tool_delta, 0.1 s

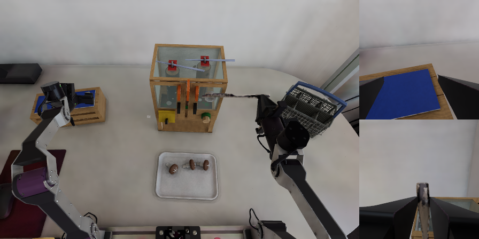R 282 516 398, -9 0 100, -4 100 0, 19. L -438 663 540, -15 52 84, 98 16 7, 87. Camera 848, 1 85 52, 100 -1 0

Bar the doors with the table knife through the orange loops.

R495498499501501500481 L491505502498497500501
